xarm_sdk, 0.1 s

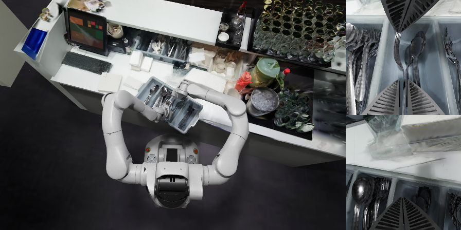R 604 -29 123, 32 11 -94, -33 -92 -21, 0. L 509 20 63, 44 -24 -86, -51 -86 -2, 14. Camera -49 8 1393, 37 -1 -93, 2 -100 1
right.set_servo_cartesian([603.5, -28.9, 123.5, -167.2, -14.8, -23.0])
right.set_gripper_position(0)
left.set_servo_cartesian([509.3, 19.6, 63.4, -178.9, -30.2, -31.1])
left.set_gripper_position(99)

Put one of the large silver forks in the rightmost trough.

right.set_servo_cartesian([601.6, -25.9, 123.6, -167.0, -14.5, -22.8])
left.set_servo_cartesian([512.2, 17.8, 57.7, -178.7, -30.2, -31.4])
left.set_gripper_position(102)
